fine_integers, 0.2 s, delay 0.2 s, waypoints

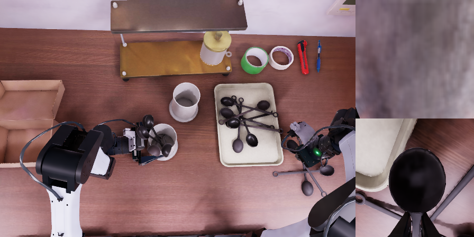R 270 -443 57, -5 4 -100, 46 -89 -6, 12. L 313 16 51, 8 -100 -5, -100 -8 0, 84. Camera 150 2 864, 29 -5 -96, -1 -100 5
26976,-44280,5664,-29995,-7320,651,1161,31345,1643,5088,13027,-12034,12475,8393

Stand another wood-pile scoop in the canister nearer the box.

27909,-44954,8523,-30588,-7380,-58,0,31383,1714,5155,13031,-12039,12582,7012
